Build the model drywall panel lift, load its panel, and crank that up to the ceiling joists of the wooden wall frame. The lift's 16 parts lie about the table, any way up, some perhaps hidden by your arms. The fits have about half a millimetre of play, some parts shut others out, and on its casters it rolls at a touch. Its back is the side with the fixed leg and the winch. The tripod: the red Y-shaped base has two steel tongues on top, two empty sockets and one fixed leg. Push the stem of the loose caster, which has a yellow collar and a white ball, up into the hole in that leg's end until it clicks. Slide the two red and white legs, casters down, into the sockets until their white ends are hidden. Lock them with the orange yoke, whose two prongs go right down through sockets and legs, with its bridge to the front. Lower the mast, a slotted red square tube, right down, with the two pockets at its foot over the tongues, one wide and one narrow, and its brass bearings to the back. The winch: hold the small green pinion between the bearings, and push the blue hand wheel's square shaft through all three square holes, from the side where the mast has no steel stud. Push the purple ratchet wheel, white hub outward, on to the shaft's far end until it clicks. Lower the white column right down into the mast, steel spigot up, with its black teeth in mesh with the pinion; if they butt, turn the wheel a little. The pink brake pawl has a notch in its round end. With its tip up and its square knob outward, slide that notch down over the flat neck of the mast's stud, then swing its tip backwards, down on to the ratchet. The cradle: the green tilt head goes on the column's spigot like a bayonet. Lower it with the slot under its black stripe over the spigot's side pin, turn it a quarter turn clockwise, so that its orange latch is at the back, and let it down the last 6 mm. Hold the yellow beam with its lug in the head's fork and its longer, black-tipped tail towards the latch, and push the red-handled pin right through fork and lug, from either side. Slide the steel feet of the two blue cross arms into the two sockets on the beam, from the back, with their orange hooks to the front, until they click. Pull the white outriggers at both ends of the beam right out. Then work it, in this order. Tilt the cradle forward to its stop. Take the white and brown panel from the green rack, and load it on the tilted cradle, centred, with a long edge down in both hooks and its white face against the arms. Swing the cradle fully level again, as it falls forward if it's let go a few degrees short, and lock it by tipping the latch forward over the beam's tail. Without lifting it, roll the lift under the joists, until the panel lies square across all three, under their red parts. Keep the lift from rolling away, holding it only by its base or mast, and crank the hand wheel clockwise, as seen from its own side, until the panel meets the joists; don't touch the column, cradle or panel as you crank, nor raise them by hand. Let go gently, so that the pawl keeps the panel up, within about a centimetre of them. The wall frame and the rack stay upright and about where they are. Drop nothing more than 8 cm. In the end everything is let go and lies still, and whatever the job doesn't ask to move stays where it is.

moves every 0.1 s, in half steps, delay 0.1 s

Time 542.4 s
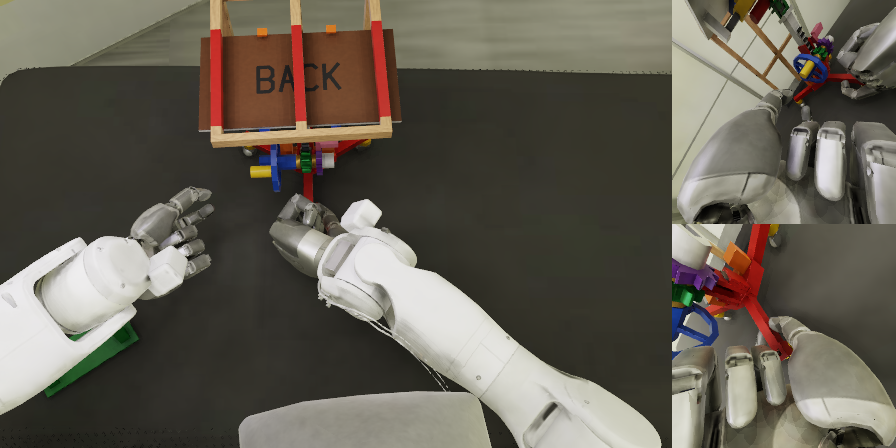C571 R487743341502551586600499498012e568699254 L454713333572515568496598483025e385650239

L494498494
L494500496
hold
hold
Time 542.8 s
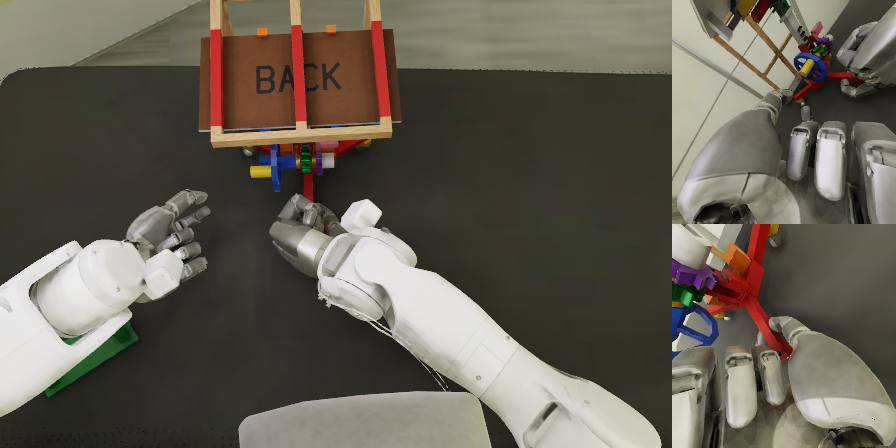C571 R487743341502551586600499498012e568699254 L453713332572515568496598483025e385650238

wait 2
R500500500500500500521
R500500500500500500521
R500500500500500500514
hold
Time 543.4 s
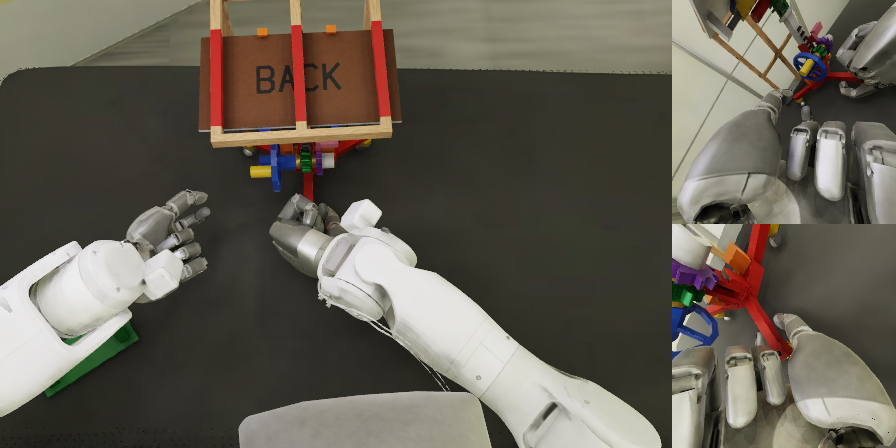C571 R487743341502551586600499498026e568699254 L453713332572515568496598483025e385650238

hold
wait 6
R499486486
R500472472
R500464462
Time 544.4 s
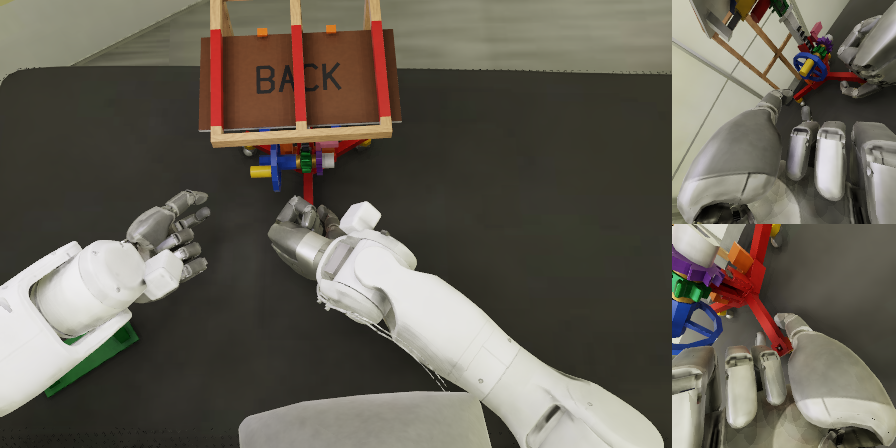C571 R487741339502551586600499498027e569699253 L453713332572515568496598483025e385650238

R501462456
R501458448
R500454442
R502476468e522492501
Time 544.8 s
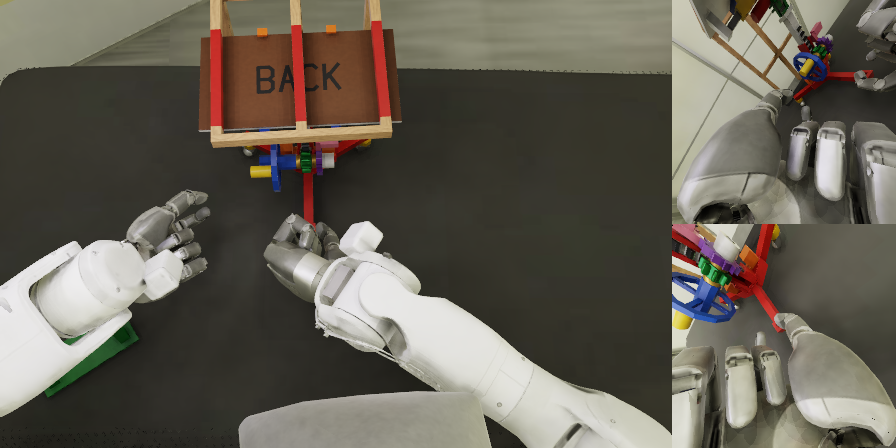C571 R486731329502551586600500498027e574700250 L453713332572515568496598483025e385650238

R502498494e511490509
hold
hold
hold
